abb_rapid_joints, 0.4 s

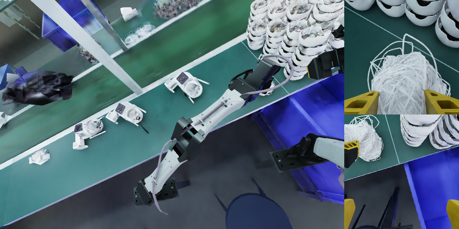R joints -29 65 74 -78 -7 -19, 209 -403 248, 38 -6 -92, -15 -99 0, 93. L joints -63 155 144 -32 -12 -10, 337 -287 93, 51 -54 -66, -74 -68 -2, 38. Camera 6 6 719, 43 18 -89, -22 -93 -29
T_ROB_R: MoveAbsJ [-29.4,64.8,74.3,-78.2,-7.4,-19.4], vmax, fine, tool0;
T_ROB_R: g_MoveTo 93.1;
T_ROB_L: MoveAbsJ [-63.4,155.4,144.0,-31.7,-12.2,-10.4], vmax, fine, tool0;
T_ROB_L: g_MoveTo 38.0;

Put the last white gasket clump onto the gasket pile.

T_ROB_R: g_MoveTo 94.0;
T_ROB_L: MoveAbsJ [-63.6,156.5,144.5,-29.3,-10.6,-9.5], vmax, fine, tool0;
T_ROB_L: g_MoveTo 0.0;
